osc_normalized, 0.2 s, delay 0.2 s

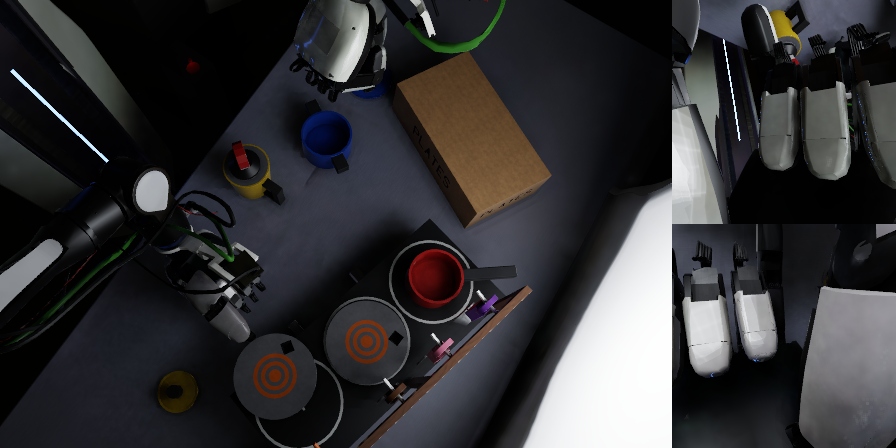R 402 -94 87, 69 -72 -6, 4 -5 100, 54, tips 44 110 71, 47 32 77, 22 74 7, 36 73 -8, 46 74 -26. L 331 274 201, -41 32 -85, -2 -94 -34, 30, tips 47 -97 66, 47 -40 69, 24 -71 8, 36 -69 -6, 50 -67 -21. Camera 542 -80 833, -16 23 -96, 82 58 0

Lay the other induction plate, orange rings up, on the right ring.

[0.008, -0.031, 0.101, 0.146, 0.063, -0.022, -0.49, -0.001, 0.006, 0.001, -0.001, -0.007, 0.001, 0.000, 0.000, 0.000, 0.000, 0.000, 0.000, 0.000, 0.000, 0.000, 0.000, 0.000, 0.000, 0.000, 0.000, 0.000, 0.26, 0.000, 0.000, 0.000, 0.000, 0.000, 0.000, 0.000, 0.000, 0.000, 0.000, 0.000, 0.000, 0.000, 0.000, 0.000]
